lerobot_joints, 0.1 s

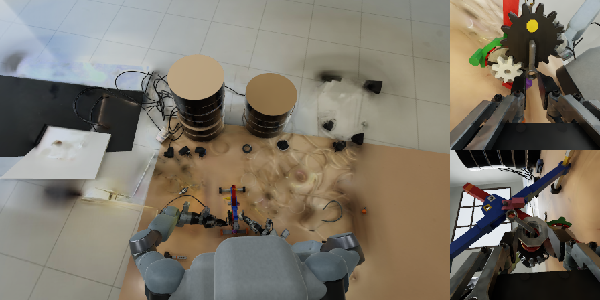R joints -46 53 -75 64 144 17 -67, 278 -50 120, 68 73 -6, -5 -3 -100, 42. L joints 40 -62 44 -35 -61 -13 81, 251 45 92, -18 -97 -16, -72 2 70, 16. Camera 66 52 1517, 40 -2 -92, -5 -100 0
{"right_j1.pos": -45.6, "right_j2.pos": 53.3, "right_j3.pos": -75.4, "right_j4.pos": 64.2, "right_j5.pos": 144.1, "right_j6.pos": 16.6, "right_j7.pos": -67.3, "right_grip.pos": 41, "left_j1.pos": 39.8, "left_j2.pos": -62.2, "left_j3.pos": 44.2, "left_j4.pos": -34.8, "left_j5.pos": -60.8, "left_j6.pos": -13.2, "left_j7.pos": 81.4, "left_grip.pos": 16}

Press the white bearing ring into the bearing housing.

{"right_j1.pos": -46.0, "right_j2.pos": 53.3, "right_j3.pos": -75.1, "right_j4.pos": 65.0, "right_j5.pos": 144.4, "right_j6.pos": 17.5, "right_j7.pos": -67.0, "right_grip.pos": 0, "left_j1.pos": 39.8, "left_j2.pos": -62.2, "left_j3.pos": 44.2, "left_j4.pos": -34.8, "left_j5.pos": -60.8, "left_j6.pos": -13.2, "left_j7.pos": 81.4, "left_grip.pos": 0}
